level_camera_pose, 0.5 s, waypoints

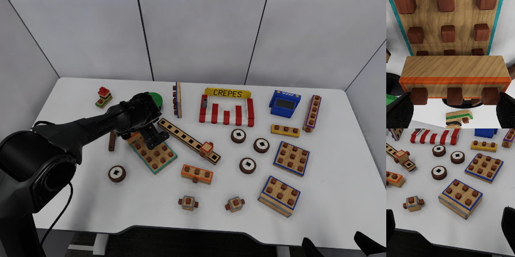R 260 469 64, -15 53 83, 99 10 12, 99. L -185 613 426, -33 86 38, -77 -1 -64, 77. Camera 695, 0 83 56, 100 0 0
R565617266485553583599510512099 L454653356467586538423499436077

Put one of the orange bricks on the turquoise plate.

L454653358467586538425501434037
